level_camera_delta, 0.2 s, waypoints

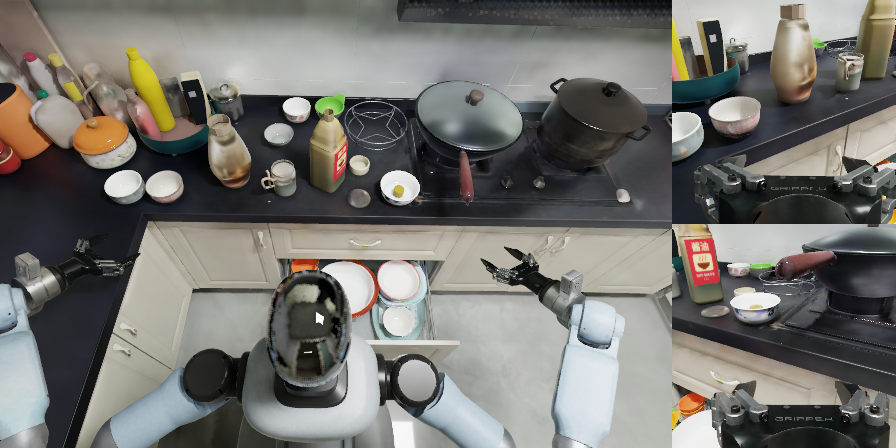R 473 900 506, -42 41 81, 89 1 45, 85. L -533 858 498, 46 43 78, 85 3 -52, 104. Camera 980, 2 83 55, 100 -3 0

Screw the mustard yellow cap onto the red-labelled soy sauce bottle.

R473513513505502503483 L526501513504501498500
